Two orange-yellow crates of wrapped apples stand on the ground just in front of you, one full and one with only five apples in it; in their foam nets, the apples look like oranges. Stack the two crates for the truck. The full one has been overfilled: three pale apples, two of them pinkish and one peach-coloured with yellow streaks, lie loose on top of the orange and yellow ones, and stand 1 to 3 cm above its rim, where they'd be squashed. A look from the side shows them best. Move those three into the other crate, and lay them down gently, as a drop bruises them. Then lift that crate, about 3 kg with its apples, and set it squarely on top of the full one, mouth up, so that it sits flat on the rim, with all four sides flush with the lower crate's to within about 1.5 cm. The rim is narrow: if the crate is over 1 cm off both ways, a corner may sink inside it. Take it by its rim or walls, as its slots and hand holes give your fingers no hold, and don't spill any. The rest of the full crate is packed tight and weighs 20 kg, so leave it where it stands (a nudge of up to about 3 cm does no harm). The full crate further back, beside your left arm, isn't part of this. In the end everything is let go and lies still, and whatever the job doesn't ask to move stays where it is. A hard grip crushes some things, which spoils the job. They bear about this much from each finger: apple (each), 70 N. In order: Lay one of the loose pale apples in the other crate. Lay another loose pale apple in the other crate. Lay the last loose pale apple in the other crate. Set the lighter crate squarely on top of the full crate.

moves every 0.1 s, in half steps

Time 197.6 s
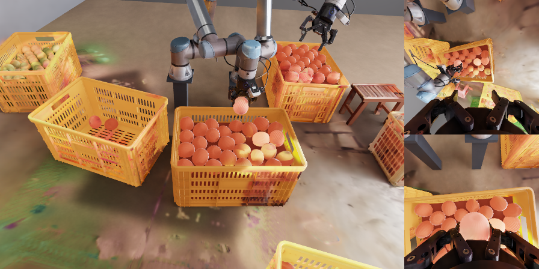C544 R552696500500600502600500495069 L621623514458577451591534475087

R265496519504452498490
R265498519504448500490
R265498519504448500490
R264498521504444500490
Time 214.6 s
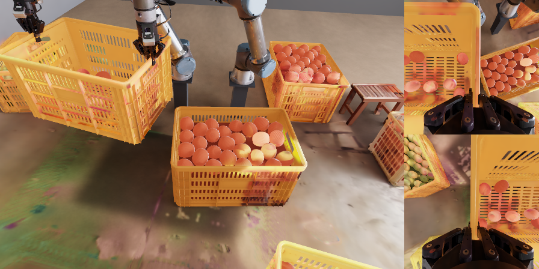C544 R317635534497599489595499470013 L456635491500600501595500470014

R688452434500488502490 L707456489498488502490
R696472433500488502490 L715476490498488500490
R698482431500488502490 L717486488500488500490
R702488431500488502490 L719492488500488500490
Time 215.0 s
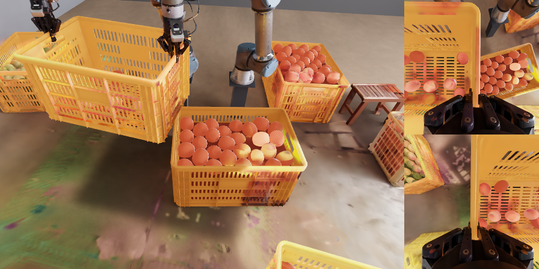C544 R340632526498599489597499475013 L481631489500600500597500474014

R702492431500488502490 L721494488500488500490
R704492429500488502490 L721496488500488500490
R702494427500488504490 L719496486498488500490
R702494425498488504490 L717496484498486502490
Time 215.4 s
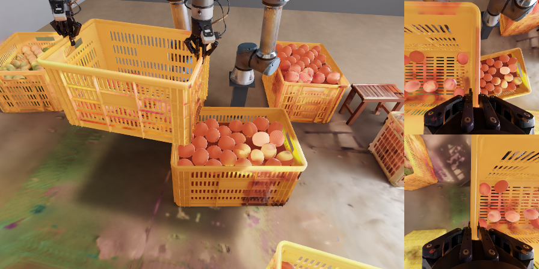C544 R365631517499599489598499480013 L508631488500600501598500479014

R701494421498488504490 L715496482498486502490
R701492419498488502490 L715496480498486502490
R701492419498488502490 L713496480498488500490
R701492419500488502490 L713496480500488500490
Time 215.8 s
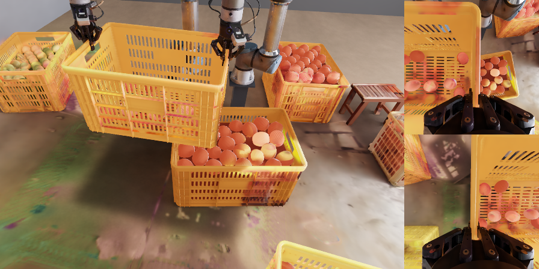C544 R389631507499599489599499485013 L533631485500600500599500485014

R701494419500488502490 L713496480500488500490
R701494419500488502490 L711496480500488500490
R701494419498488502490 L711498482500488500490
R701494419498488502490 L711498482498488500490
